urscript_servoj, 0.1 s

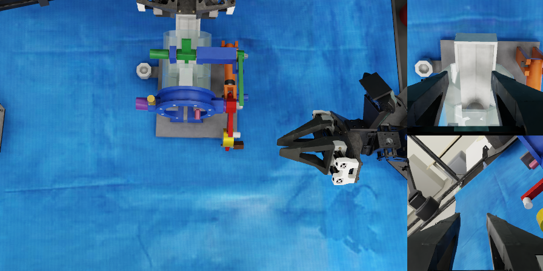R joints 19 4 78 18 -83 41, -45 -153 163, -3 100 1, 73 3 -68, 19. L joints 18 26 -19 11 81 -73, 190 17 169, 19 3 -98, 0 -100 -3, 32. Camera -168 -2 809, 21 -2 -98, 1 -100 2
servoj([0.3399, 0.0713, 1.3694, 0.3083, -1.4495, 0.7122]) # right
rq_move(170) # right
servoj([0.3197, 0.4620, -0.3402, 0.1959, 1.4199, -1.2816]) # left
rq_move(110) # left

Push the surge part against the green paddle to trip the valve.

rq_move(173) # right
servoj([0.3135, 0.4446, -0.3552, 0.1962, 1.4223, -1.2787]) # left
rq_move(117) # left
